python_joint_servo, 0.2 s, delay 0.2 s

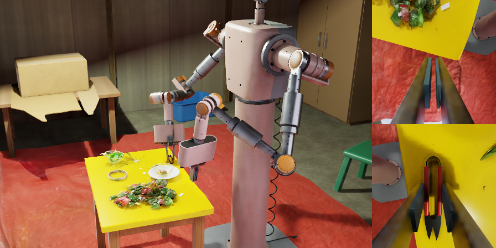R joints 125 -65 -136 -94 53 85 -34, 353 -165 16, 7 34 -94, 98 -20 0, 21. L joints -111 -66 126 -120 -41 109 26, 417 314 149, 5 -20 -98, -97 -23 0, 4. Camera 938 1682 893, -32 -88 -34, -94 34 0
right.servo_j([2.189, -1.137, -2.378, -1.642, 0.931, 1.481, -0.589])
right.gripper.move(0.021)
left.servo_j([-1.931, -1.160, 2.192, -2.096, -0.724, 1.895, 0.446])
left.gripper.move(0.004)

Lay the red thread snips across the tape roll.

right.servo_j([2.264, -1.148, -2.328, -1.717, 0.977, 1.621, -0.525])
right.gripper.move(0.016)
left.gripper.move(0.003)
